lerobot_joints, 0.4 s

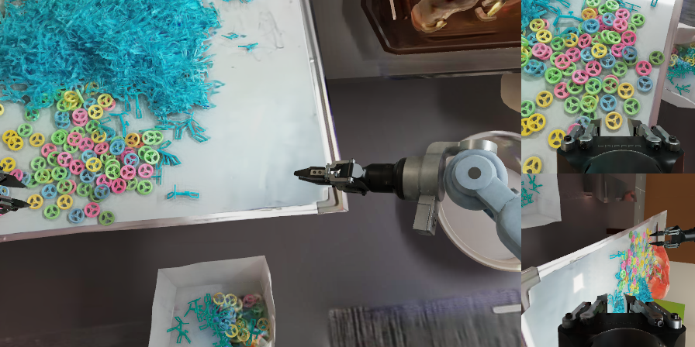R joints -22 32 -24 94 -44 42 -5, 497 -75 101, 28 86 -43, 3 44 90, 23. L joints 149 27 -104 -62 -32 7 68, 533 430 50, 10 -34 -94, -96 -26 -1, 38. Camera 134 39 1158, 33 -4 -94, -11 -99 0
{"right_j1.pos": -21.6, "right_j2.pos": 32.3, "right_j3.pos": -24.0, "right_j4.pos": 94.5, "right_j5.pos": -44.3, "right_j6.pos": 41.7, "right_j7.pos": -4.7, "right_grip.pos": 22, "left_j1.pos": 149.1, "left_j2.pos": 27.3, "left_j3.pos": -103.7, "left_j4.pos": -62.3, "left_j5.pos": -31.6, "left_j6.pos": 6.9, "left_j7.pos": 68.2, "left_grip.pos": 36}

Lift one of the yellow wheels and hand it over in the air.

{"right_j1.pos": -20.1, "right_j2.pos": 31.7, "right_j3.pos": -25.9, "right_j4.pos": 94.4, "right_j5.pos": -44.0, "right_j6.pos": 41.2, "right_j7.pos": -4.1, "right_grip.pos": 22, "left_j1.pos": 147.9, "left_j2.pos": 27.5, "left_j3.pos": -101.3, "left_j4.pos": -62.3, "left_j5.pos": -32.6, "left_j6.pos": 6.5, "left_j7.pos": 67.6, "left_grip.pos": 35}
